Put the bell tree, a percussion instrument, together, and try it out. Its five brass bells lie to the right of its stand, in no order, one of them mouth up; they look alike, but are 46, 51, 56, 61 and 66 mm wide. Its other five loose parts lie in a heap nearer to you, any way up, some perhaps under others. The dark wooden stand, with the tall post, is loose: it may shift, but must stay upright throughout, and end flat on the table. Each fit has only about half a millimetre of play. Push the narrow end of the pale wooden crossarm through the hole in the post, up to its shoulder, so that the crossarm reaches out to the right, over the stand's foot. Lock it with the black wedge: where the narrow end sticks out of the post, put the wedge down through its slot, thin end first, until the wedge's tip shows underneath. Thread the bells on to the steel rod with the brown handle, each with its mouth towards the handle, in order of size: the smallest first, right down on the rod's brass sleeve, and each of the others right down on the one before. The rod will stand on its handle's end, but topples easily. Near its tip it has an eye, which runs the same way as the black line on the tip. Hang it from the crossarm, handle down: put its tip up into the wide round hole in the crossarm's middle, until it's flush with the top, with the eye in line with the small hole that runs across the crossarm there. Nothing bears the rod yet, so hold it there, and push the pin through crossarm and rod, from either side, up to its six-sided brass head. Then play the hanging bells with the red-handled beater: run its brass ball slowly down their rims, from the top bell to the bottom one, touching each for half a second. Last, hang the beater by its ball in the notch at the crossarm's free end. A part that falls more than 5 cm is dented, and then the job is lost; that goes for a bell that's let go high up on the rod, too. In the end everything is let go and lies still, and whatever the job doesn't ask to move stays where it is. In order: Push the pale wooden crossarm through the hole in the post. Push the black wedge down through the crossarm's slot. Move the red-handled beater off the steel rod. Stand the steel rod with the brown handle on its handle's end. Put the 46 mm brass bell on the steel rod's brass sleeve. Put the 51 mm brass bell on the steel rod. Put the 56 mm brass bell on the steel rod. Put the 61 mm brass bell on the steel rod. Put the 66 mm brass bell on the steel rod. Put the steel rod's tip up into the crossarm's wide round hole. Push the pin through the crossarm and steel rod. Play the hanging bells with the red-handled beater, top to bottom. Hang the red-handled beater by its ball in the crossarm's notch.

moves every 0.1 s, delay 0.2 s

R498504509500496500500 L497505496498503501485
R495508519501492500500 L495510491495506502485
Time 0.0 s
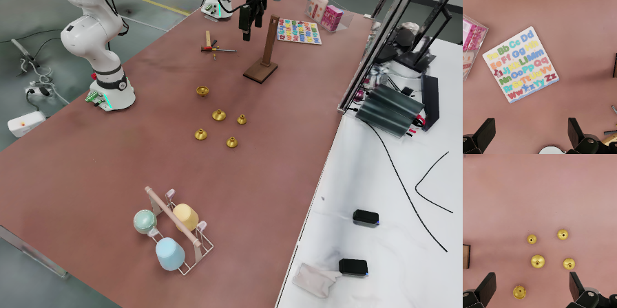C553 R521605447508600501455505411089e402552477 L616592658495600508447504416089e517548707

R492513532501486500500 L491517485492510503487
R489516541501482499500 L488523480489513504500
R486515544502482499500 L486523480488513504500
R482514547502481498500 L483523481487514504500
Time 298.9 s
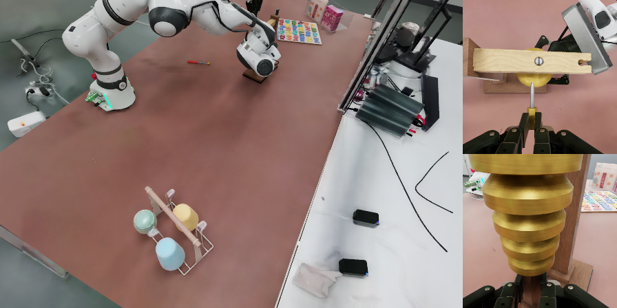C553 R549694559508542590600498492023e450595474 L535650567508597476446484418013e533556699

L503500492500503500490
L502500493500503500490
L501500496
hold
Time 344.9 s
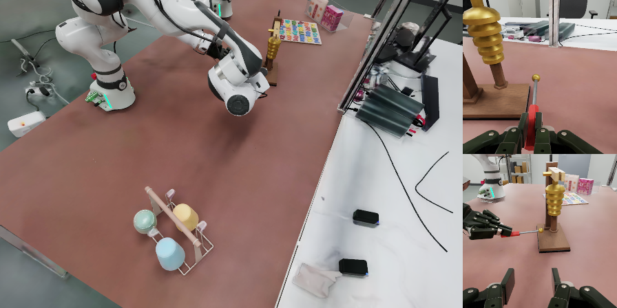C553 R529669474521540589597499477050e422572448 L520690529588546488485504401014e488603640

L488538489497507503490
L492535489497506502490
L496526490497504501490
L499523491497503501490
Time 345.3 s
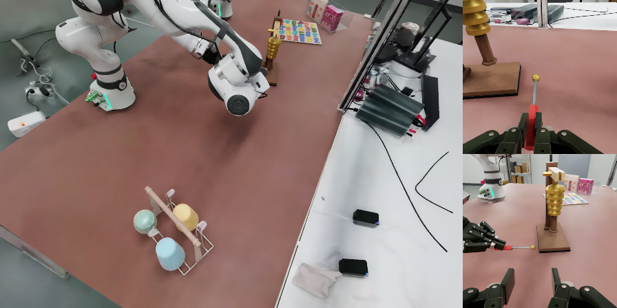C553 R529669474521540589597499477050e422572448 L514701529584551482477504403014e488604640

L501520491496502500490
L503516490496501500490
L504516491496501499490
L504515490496501499490
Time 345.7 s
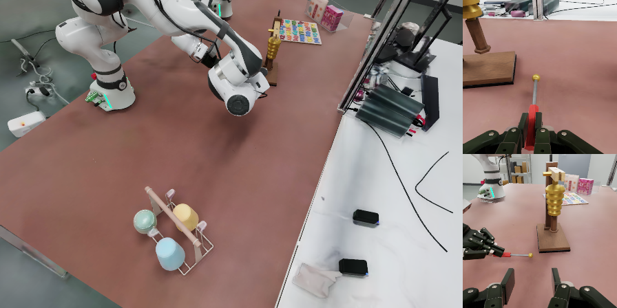C553 R529669474521540589597499477050e422572448 L513706529583552481475504403014e488607639

L504515489496501499490
L504513489496501499490
L504513488496500499490
L505513488496500499490
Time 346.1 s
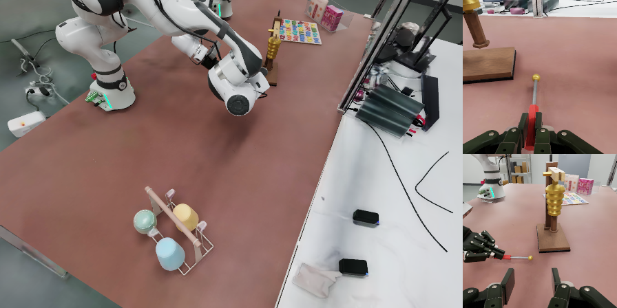C553 R529669474521540589597499477050e422572448 L513709530583552480475504403014e488608639

L505511487496500499490
L504511487496500499490
L504510487496501499490
L504509487496501499490
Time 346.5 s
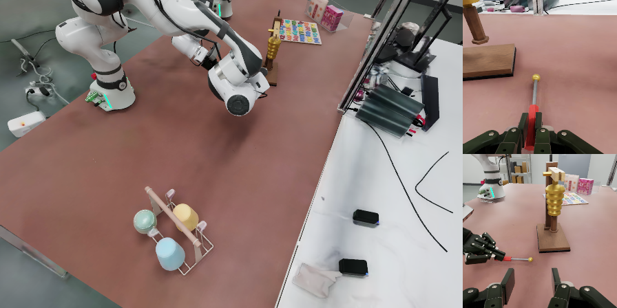C553 R529669474521540589597499477050e422572448 L513711530583552481475504403014e488609639

L504507487496501499490
L505506487495500499490
L505505487495500499490
L505505488496500499490
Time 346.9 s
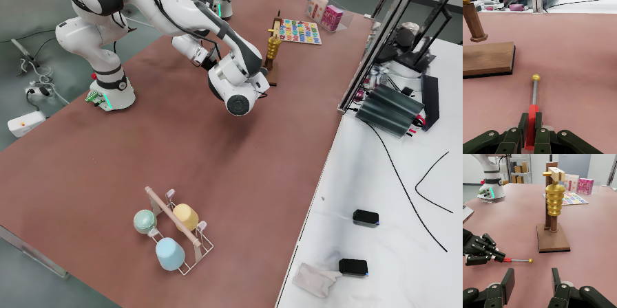C553 R529669474521540589597499477050e422572448 L513712530583553481475504403014e488610639

L504506490497500499490
L502505492
L501502495
L499499498
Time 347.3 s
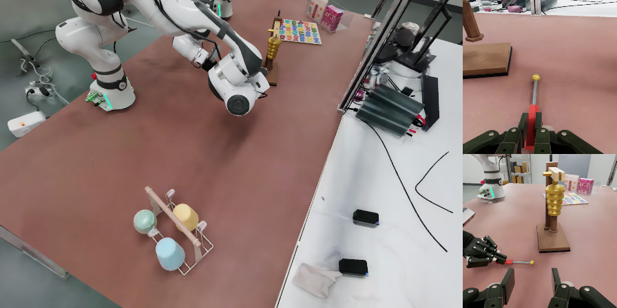C553 R529669474521540589597499477050e422572448 L514713527583551479474501403014e488612638

L499499501
L499499502
L499499503
L500499503
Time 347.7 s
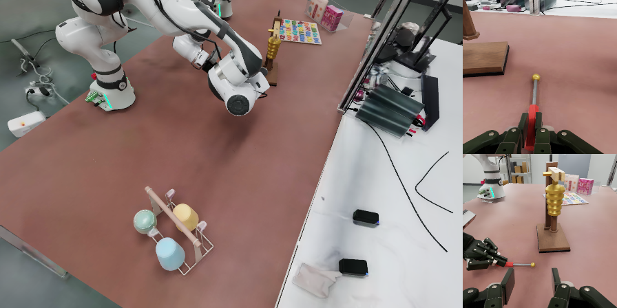C553 R529669474521540589597499477050e422572448 L514713526583551478475500403014e488614638

L500499503
L500499502
L501499502
L501499502
L501499502
L500499501
hold
R496503503498501504500 L500499501500500500523
R492505505497503507500 L500499501500500500523
R484508511494505514500 L500499501500500500523
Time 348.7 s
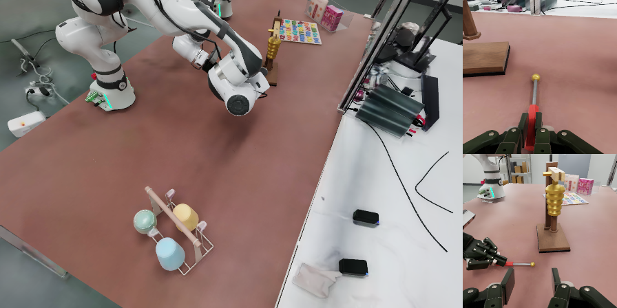C553 R529670474521540589597499477050e422572449 L514713526583551479475501403014e488614638

R477510515491507520500 L500499501500500500511
R471509518488508524500 L498493502
R467509518487509526500 L495488502
R466508518486510526500 L494474507500502499500
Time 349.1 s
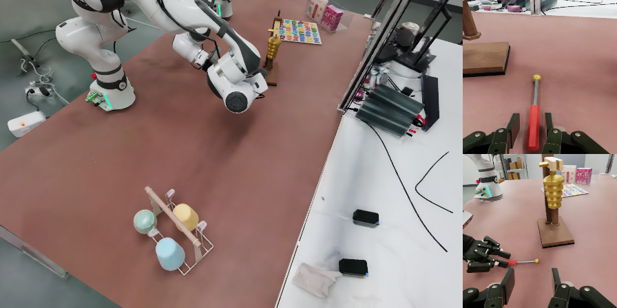C553 R526674478520546586595512472050e421570452 L514713526584551479475501403036e488613638

R467508517486510525500 L493462512
R471508514487510522500 L498455520500505498500
R475507512488509520500 L505452528499507498500
R478507509489509518500 L510454533498508498500
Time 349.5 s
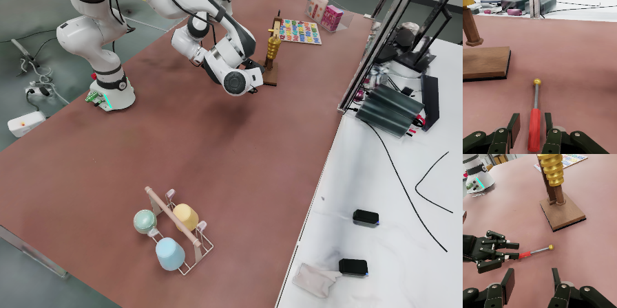C553 R519677485515560579587530461050e418564460 L512706527584550477473501404036e489607640

R481506508490509517500 L514458537498509498500
R484506508490509516500 L516460538498509499500
R485506509490509516500 L516461538498509499500
R488503505492507512500 L511472529498507500500
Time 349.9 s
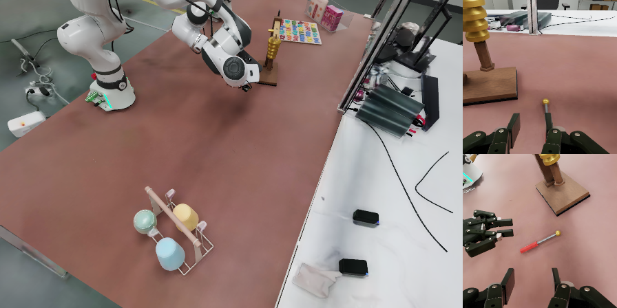C553 R514680489510568573577540451050e417561465 L515693535584546471467501406036e491591645

R489502506491507512500 L510471529498507500500
R490503506491508512500 L510469528498508500500
R489504508490509514500 L512465530498509499500
R491502506492507510500 L510472524498507500500
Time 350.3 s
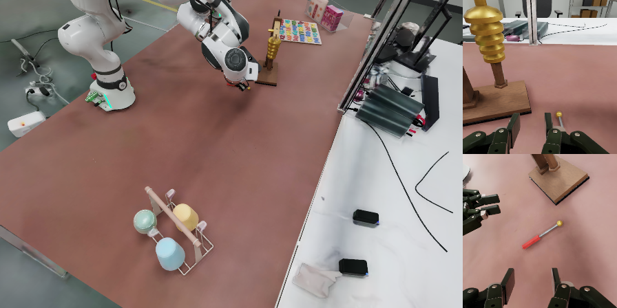C553 R512683493507574567569546443050e416560468 L519685542583544465460501408036e494577653

R492502506491507510500 L511470525498507500500
R492502506490508511500 L511467526497508500500
R491503507489510513500 L513464529497508499500
R493501505491508510500 L510471523498506500500
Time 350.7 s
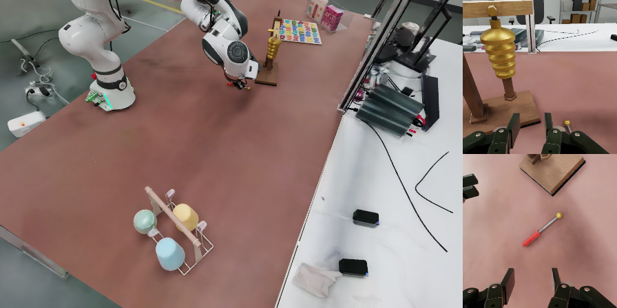C553 R511685496503578562560548436050e416559471 L522676549581542459454502411036e495567662

R493501506491508509500 L511469525498506500500
R493502506490509510500 L511466525497508500500
R493504508489510512500 L513463528497509499500
R495501506491508509500 L511471523497506500500
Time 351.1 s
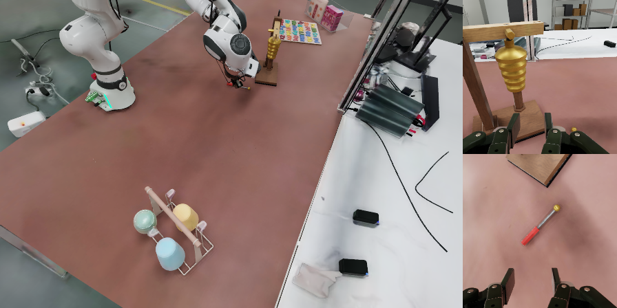C553 R509687500500583556550549428050e417559473 L525668556579539453448502414036e496559671

R496502507491508509500 L511468525497506500500
R497503506490509509500 L511465525497507500500
R497505507489511511500 L512461528497508500500
R499503505491508508500 L511469523498506501500
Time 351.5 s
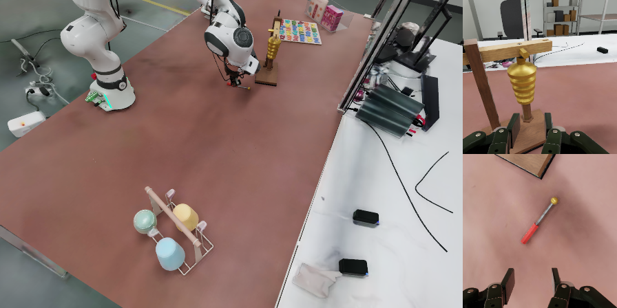C553 R508689503496586550539548421050e417559476 L528660562577536447443503418036e496553682

R501505509489510509500 L510470522498506501500
R503507512487513511500 L508471520498506500500
R506510517484516514500 L506478514498505501500
R510511522484517514500 L504484509498503501500
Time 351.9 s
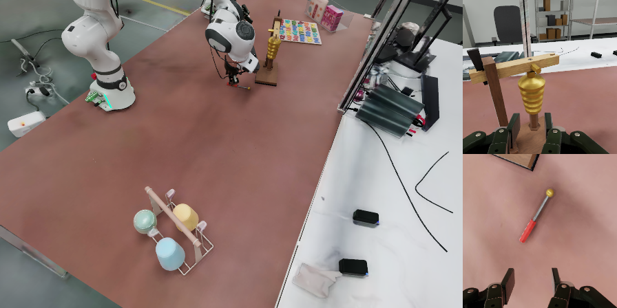C553 R507690507492590542527543414050e418559479 L531652569574535443438503422036e495548692

R515514524483518514500 L502490504
R518516523483518514500 L501493500
R521518522483519514500 L500495498
R522517520484518513500 L500495497
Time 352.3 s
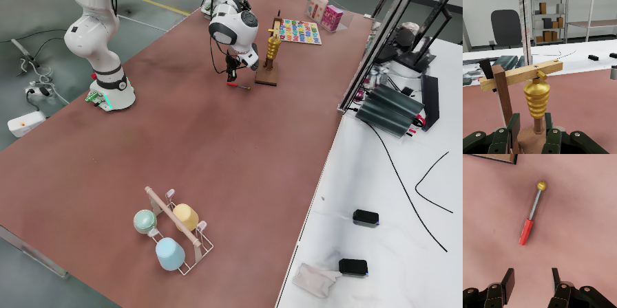C553 R507693515486595529506530405050e421561483 L532649572573534441437503423036e495547698

R520514514487514510500 L501494497
R518512510488511509500 L501494498
R516510507489510509500 L500496498
R515508506489510508500 L499498498
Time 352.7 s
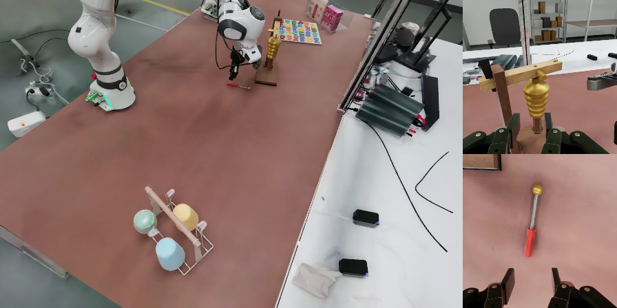C553 R511697522481596519490518402050e428566488 L532649571572534440436501423036e495546698

R515507505490509507500
R514507504491507506500 L499501499
R512506503492506505500 L499501499
R512506502492506505500 L499501499
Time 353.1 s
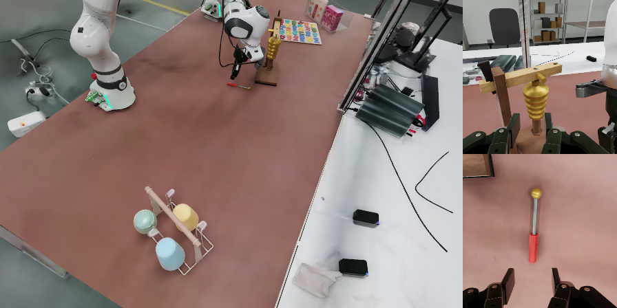C553 R513698525476596514481510402050e432569490 L532648571572534440436501423036e495546699

R511506502492507505500 L499501499
R511505501492506505500 L499502499
R510504499493504504500
R509504497494503503500
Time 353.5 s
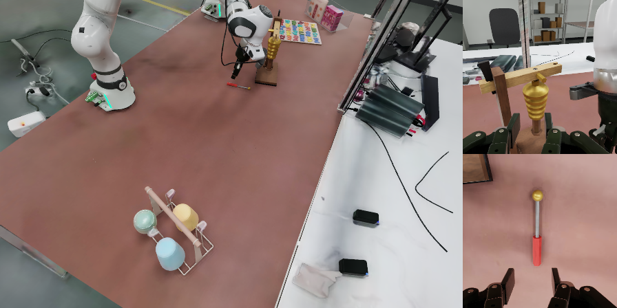C553 R514699527474596512476505403050e434572492 L532648571572534440436501423036e495546699

R507503495495502502500
R506502494496502502500
R506502494496501502500
R506501495496501502500
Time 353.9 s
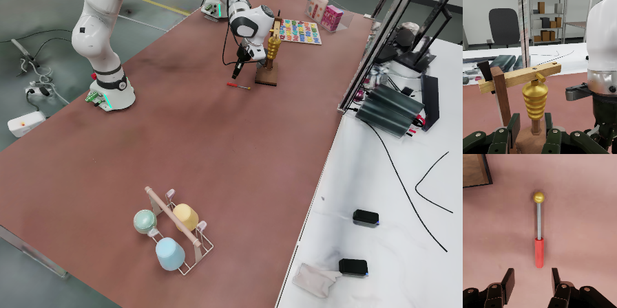C553 R515700528473596511475504403050e436573493 L532648571572534440436501423036e495546699

R505502497497501502500
R504502499
R502502500
hold
